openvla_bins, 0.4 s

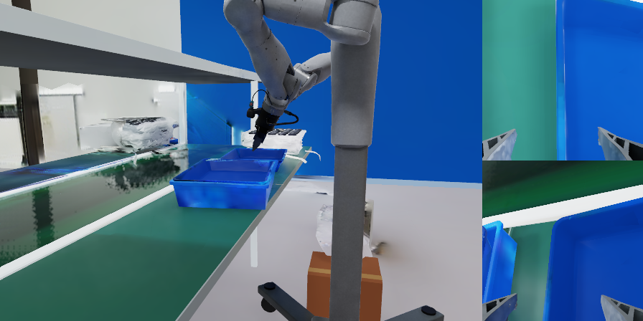R 86 -160 1418, -66 73 -18, 13 35 93, 49. L 56 -51 1305, -34 78 53, 19 -49 85, 48. Camera 269, -1 -99 -17

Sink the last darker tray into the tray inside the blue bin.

128 128 128 128 128 128 154 126 135 134 128 128 129 148
